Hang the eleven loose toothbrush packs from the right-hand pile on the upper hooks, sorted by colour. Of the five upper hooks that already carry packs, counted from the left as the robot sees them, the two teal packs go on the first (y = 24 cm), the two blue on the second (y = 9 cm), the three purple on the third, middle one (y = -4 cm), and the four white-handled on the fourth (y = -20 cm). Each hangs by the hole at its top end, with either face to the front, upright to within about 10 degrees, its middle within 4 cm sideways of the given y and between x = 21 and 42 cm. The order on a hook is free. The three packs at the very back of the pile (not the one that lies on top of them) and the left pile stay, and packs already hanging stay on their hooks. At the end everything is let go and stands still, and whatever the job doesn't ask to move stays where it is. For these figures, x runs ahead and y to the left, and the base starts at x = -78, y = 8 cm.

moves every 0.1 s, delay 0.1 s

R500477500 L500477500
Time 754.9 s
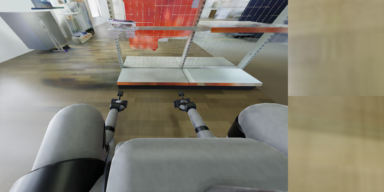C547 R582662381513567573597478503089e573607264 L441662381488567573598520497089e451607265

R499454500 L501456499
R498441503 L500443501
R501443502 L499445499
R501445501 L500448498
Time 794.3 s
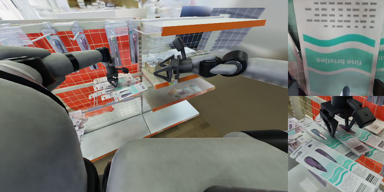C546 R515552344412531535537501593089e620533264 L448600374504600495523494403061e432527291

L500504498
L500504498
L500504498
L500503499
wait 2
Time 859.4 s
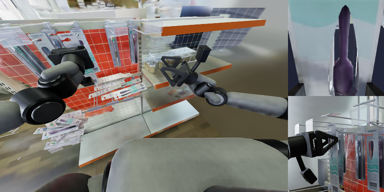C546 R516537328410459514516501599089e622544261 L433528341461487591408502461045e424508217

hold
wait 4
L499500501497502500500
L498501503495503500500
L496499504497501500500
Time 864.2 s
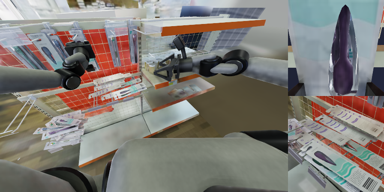C546 R515551343411530535537499593089e620533264 L418532377462478590408500461045e421508256

R501503501
R501503501
R501502501
R501502501
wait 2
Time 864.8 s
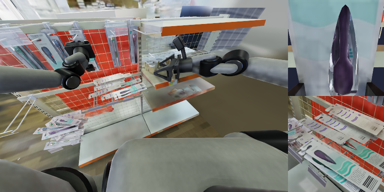C546 R515551343412531535537500593089e620533264 L418531377463477590408500462045e421508256

L500501500501500501518
L500501500501500501518
L501501500500500500511
L502501500
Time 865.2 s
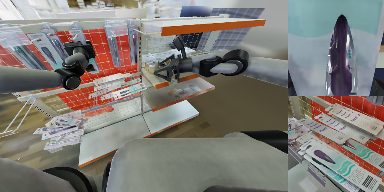C546 R515551344412531535537500593089e620533264 L418532377463477590408500462061e421508256

hold
hold
L506504486
L511509473500499499500
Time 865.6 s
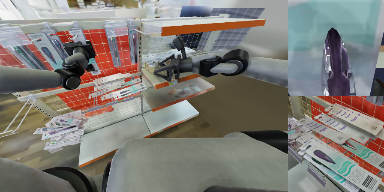C546 R515551344412531535537500593089e620533264 L419532377463477590408500462062e421508256

L508507478
L500508489499494493500
L502515494498490487500
L507523497497488484500
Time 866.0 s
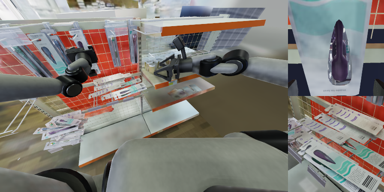C546 R515551344412531535537500593089e620533264 L421536370457481588410505457062e421507253

L508526502497489484500
L508528504497489484500
L508528503497489484500
L509529503497489484500
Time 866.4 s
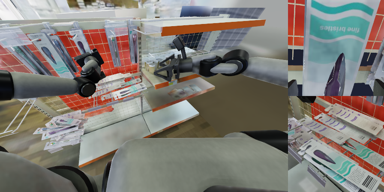C546 R515551344412531535537500593089e620533264 L423545370440495580422522442062e421510260

L509528504497489484500
L508529504497488484500
L508529503497488484500
L506529503497488484500
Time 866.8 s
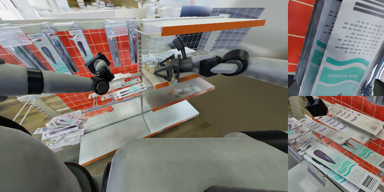C546 R515551344412531535537500593089e620533264 L426556372429513569439536430062e423514270

L505529503496488484500
L505528503496488484500
L505528503497488484500
L505528503497488484500
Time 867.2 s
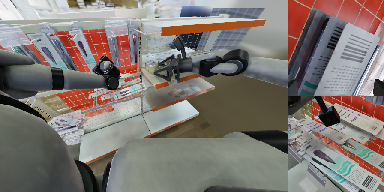C546 R515551344412531535537500593089e620533264 L428566373423532555461545419062e426519278

L504529503496488484500e512506518
L504529503495489484500e513504517
L505523505497490485500
L506520507498489485500
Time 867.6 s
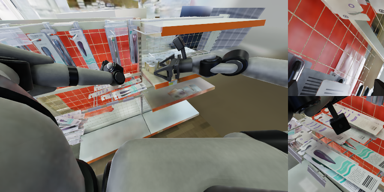C546 R515551344412531535537500593089e620533264 L429577374425553539486545412062e430523285

L504526505497489485500
L504532503495488484500e511511514
L504530503495488484500e513508514
L506523508497489485500
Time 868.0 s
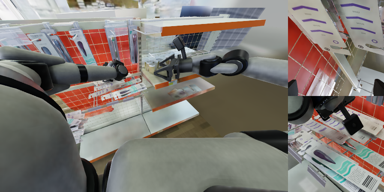C546 R515551344412531535537500593089e620533264 L431588376434571524511541409062e433528291

L508520511498490484500
L505528509496489484500
L503533507495489485500e515515514
L496523511496494490500e514508512
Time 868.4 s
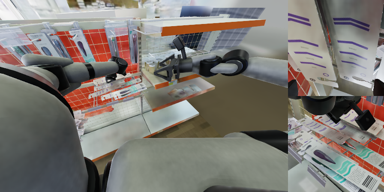C546 R515551344412531535537500593089e620533264 L432595381448585512535534413062e437533295

L490508516499499496500
L487501516500499498500
L490503510
L493504508
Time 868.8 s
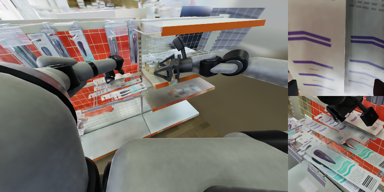C546 R515551344412531535537500593089e620533264 L428598386454588507542529414062e441535299

L495503508
L494501508
L494502506
L495502505e506497503
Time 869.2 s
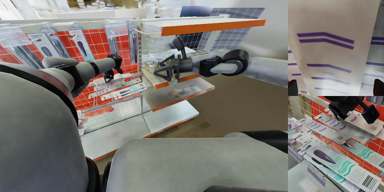C546 R515551344412531535537500593089e620533264 L425599388454589507542528414062e443536300

L494502505e507496503
L495500506
L498498506
L501499503
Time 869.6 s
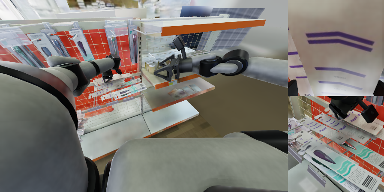C546 R515551344412531535537500593089e620533264 L422600389454589506542528413062e445536301

L501499502
L500499502
L501499502
L500499502
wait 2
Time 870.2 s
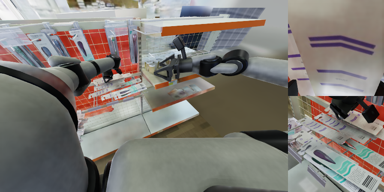C546 R515551344412531535537500593089e620533264 L423600390454589506541528413062e446536302

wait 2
L501501498500499500500
L503501496499497500500
L502503496
L501505498
L498506497
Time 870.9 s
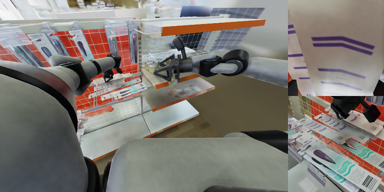C546 R515551344412531535537500593089e620533264 L424600390454589507542528414062e446536302

L497506497
L498506498
L498505497
L499504498
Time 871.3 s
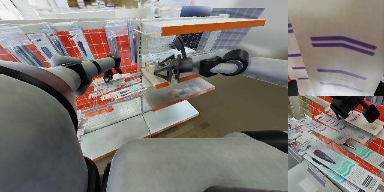C546 R515551344412531535537500593089e620533264 L423600390454589506543528414062e447536302

L500504498
L500503498
L500503498
L500503498
L500503498
L500502499
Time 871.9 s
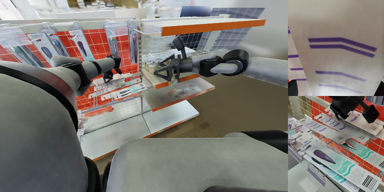C546 R515551344412531535537500593089e620533264 L423601390454589505543528414062e447536302

hold
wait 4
L500501500500500500495
L500500500500500500495
L500501500500500500490
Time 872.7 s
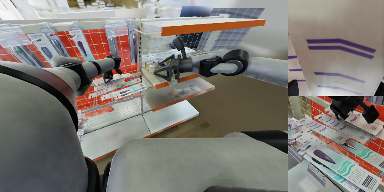C546 R515551344412531535537500593089e620533264 L423601390454589505543527414059e447536302

L500500500500500500492
hold
hold
hold
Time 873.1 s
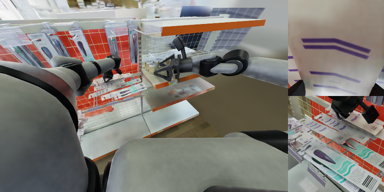C546 R515551344412531535537500593089e620533264 L423601390454589505543527414050e447536302

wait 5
L499502501499501499500
L499504501498502498500
L499503501
L500503500
L500503500
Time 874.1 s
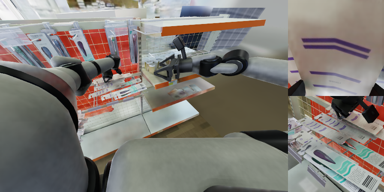C546 R515551344412531535537500593089e620533264 L422601390455589505542526413050e447536302

L501503500
L501503500
L501502500
L501502500
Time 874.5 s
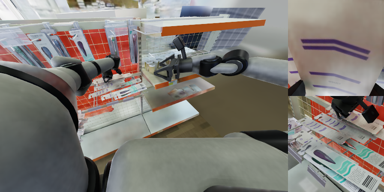C546 R515551344412531535537500593089e620534264 L422601390455589505542526413050e446536302

L501502499
L501502499
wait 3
R500497497501499504500 L502499496499500500495
R500494494502497508500 L503497494499500500495
R500493491503496511500 L508497489
R499495489503496510500 L509496485
R499496489503496510500 L512496480
